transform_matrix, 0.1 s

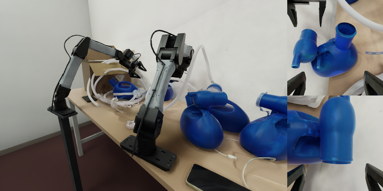R 571 -166 183, 50 63 -60, 77 0 64, 82. L 475 43 199, 23 -85 -47, -82 10 -57, 78. Camera -312 -514 333, 78 54 -30, 57 -82 0
right matrix: -0.404 0.767 0.498 0.571 0.780 0.005 0.626 -0.166 0.478 0.641 -0.600 0.183; gripper: 0.082
left matrix: -0.532 -0.816 0.228 0.475 -0.516 0.099 -0.851 0.043 0.672 -0.570 -0.473 0.199; gripper: 0.078

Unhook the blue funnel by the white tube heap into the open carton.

right matrix: -0.398 0.774 0.493 0.571 0.777 -0.001 0.630 -0.172 0.488 0.634 -0.600 0.177
left matrix: -0.675 -0.731 0.102 0.474 -0.349 0.195 -0.917 -0.012 0.650 -0.654 -0.386 0.162; gripper: 0.079
